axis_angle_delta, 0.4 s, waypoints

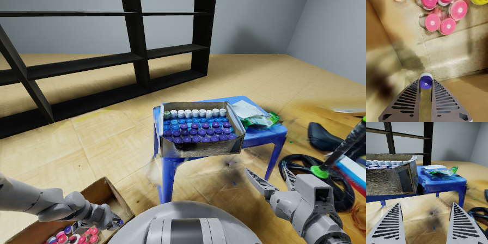R 334 -275 535, 93 -4 -37, -2 -100 4, 118. L 339 335 74, 15 -28 -95, 87 49 -1, 28. Base. Camera 42 22 970, 79 -3 -61, -2 -100 2

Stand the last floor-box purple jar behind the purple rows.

right position: 0.0 0.0 0.0
left position: 1.2 2.4 14.4; rotation: 0.25 0.21 0.95 21.4; gripper: 0.0
base: 0.0 0.0 0.0
